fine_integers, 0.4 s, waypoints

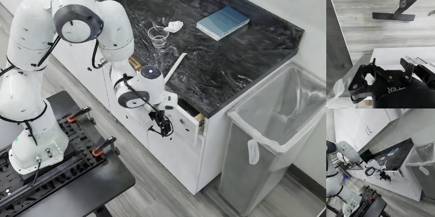R 404 -162 -112, 8 1 -100, -2 100 1, 87. Camera -106 -845 1008, 40 51 -76, 79 -62 0
40435,-16155,-11191,-258,30615,104,8669

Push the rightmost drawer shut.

46662,-15760,-16091,-655,29951,183,8717
